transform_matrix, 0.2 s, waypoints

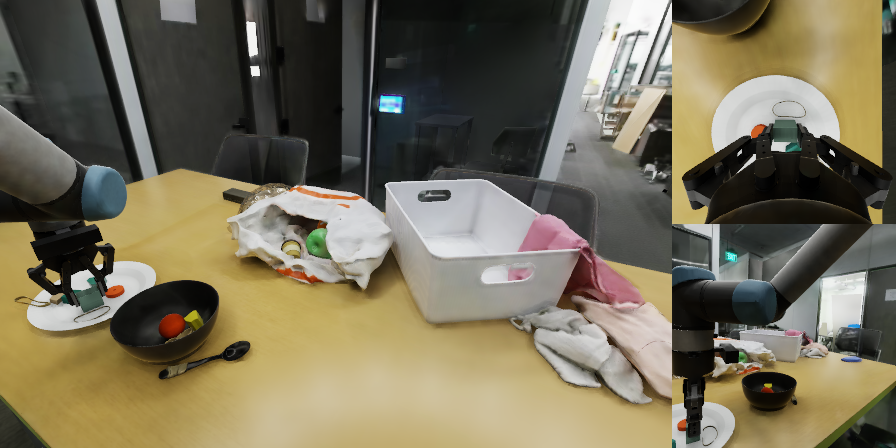R 424 339 39, 1 0 -100, -93 37 -1, 36. Camera 115 -322 454, 83 34 -44, 37 -93 0
matrix: -0.369 -0.929 0.006 0.424 -0.929 0.369 0.000 0.339 -0.002 -0.005 -1.000 0.039; gripper: 0.036

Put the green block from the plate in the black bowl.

matrix: -0.370 -0.929 0.000 0.424 -0.929 0.370 0.001 0.337 0.000 0.000 -1.000 0.048; gripper: 0.000
